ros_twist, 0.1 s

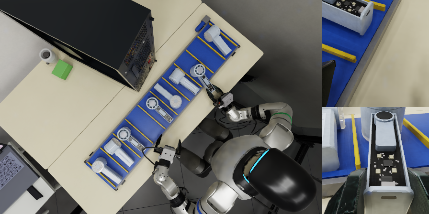R 249 -186 37, 99 -12 -8, -13 -99 -1, 30. L 227 123 68, 39 -78 -49, -90 -44 -1, 82. Camera 329 79 867, 4 -4 -100, -73 -69 0

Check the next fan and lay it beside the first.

right_twist: {linear: {x: 0.011, y: -0.047, z: 0.062}, angular: {x: -0.25, y: 0.06, z: 0.24}}
right_gripper: {position: 0.016}
left_twist: {linear: {x: 0.000, y: 0.000, z: 0.000}, angular: {x: 0.00, y: 0.00, z: 0.00}}
left_gripper: {position: 0.082}
